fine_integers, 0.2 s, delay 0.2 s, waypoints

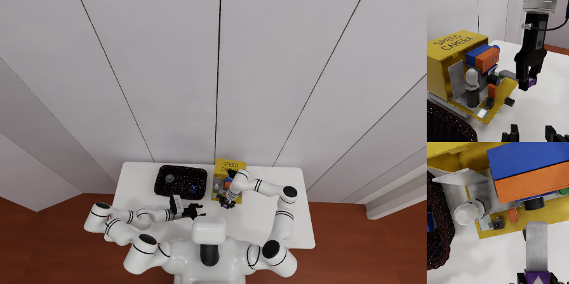R 287 -73 137, -9 17 -98, -32 -94 -13, 30. L 251 55 146, 28 -80 -53, -93 -37 7, 41. Camera -96 -8 1435, 52 1 -85, 4 -100 1
28723,-7275,13693,-29496,4703,1769,2994,25107,5508,14589,19579,-12699,10210,4137

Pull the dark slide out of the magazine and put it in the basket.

27386,-5173,16993,-25831,9869,5493,0,24084,3554,16810,16463,-9135,12644,4002
